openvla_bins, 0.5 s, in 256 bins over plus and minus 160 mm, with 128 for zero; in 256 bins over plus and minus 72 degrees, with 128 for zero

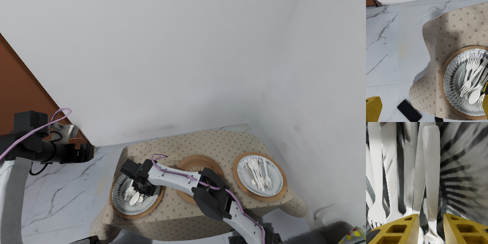R -183 322 739, -23 61 76, 92 38 -3, 22. L -394 120 572, -2 27 96, 100 -6 4, 94. Camera 795, -2 -69 -73

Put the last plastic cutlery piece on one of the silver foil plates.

142 77 64 129 126 129 121 128 128 128 128 128 128 255
